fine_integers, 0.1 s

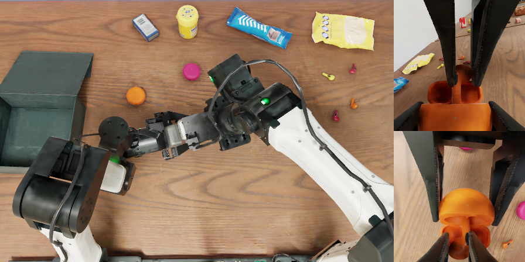R 293 -5 172, 17 36 -92, 91 29 29, 15. L 299 20 146, 23 -97 -1, -94 -22 -25, 49. Camera 31 31 906, 33 -1 -94, -1 -100 1
29273,-518,17159,-17247,-24641,-6241,1547,29905,2037,14636,12830,-13025,15503,4886

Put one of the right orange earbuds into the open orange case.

29198,-274,17148,-17138,-24634,-6310,1080,29895,2038,14612,12836,-13021,15493,3776
